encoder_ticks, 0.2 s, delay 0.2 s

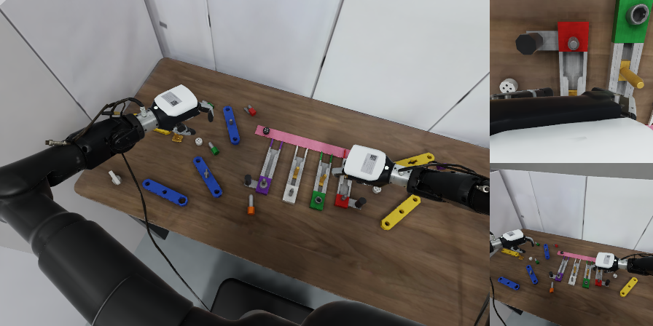R joints -79 -34 130 20 -22 -9 -39, 464 -90 36, 1 0 -100, -1 100 0, 49, tips -49 124 171, -45 189 168, -39 122 101, -55 121 97, -76 122 92. L joints -34 77 -61 9 10 -16 16, 447 353 134, 13 -34 -93, 73 -60 32, 46, tips 31 124 178, 29 187 176, 27 120 107, 46 120 106, 67 124 106. Camera 56 99 807, 42 13 -90, 31 -95 0
1148,1665,3529,2275,1801,1941,1607,49,-49,124,171,-45,189,168,-39,122,101,-55,121,97,-76,122,92,1660,2925,1352,2149,2164,1864,2234,46,31,124,178,29,187,176,27,120,107,46,120,106,67,124,106

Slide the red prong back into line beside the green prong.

1172,1679,3530,2300,1795,1943,1597,58,-48,125,171,-45,188,168,-39,122,101,-55,121,97,-76,122,92,1660,2927,1352,2151,2165,1863,2233,45,31,123,178,29,187,176,27,120,107,46,120,106,67,124,106
